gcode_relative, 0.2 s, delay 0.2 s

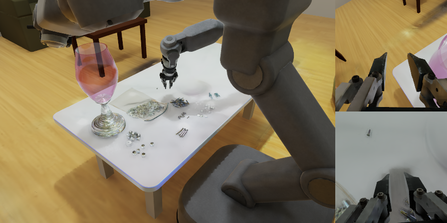R 459 -108 56, 29 -25 -92, -63 -78 2, 22. L 556 385 417, 82 -31 -49, -48 -83 -29, 30. Camera -296 766 734, 53 -61 -59, -76 -65 -1

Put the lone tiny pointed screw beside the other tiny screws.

T1 G91 G1 X38.6 Y-6.1 Z-9.9 A-0.2 B-0.7 C-3.5 S22.9
T2 G91 G1 X0.0 Y0.0 Z0.0 A0.0 B0.0 C0.0 S29.7
